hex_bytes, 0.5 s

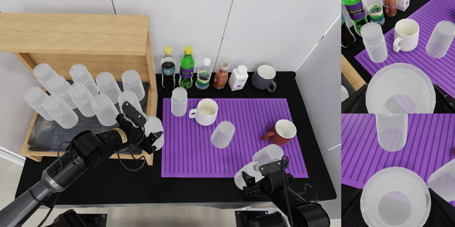R 260 690 151, -17 75 63, 97 0 26, 60. L -61 594 264, 54 66 53, 70 0 -72, 60. Camera 865, -1 89 46, 100 1 0

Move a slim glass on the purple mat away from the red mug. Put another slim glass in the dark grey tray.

92E56896AA497FC586CF969C51E6359DD7FF65FD0F
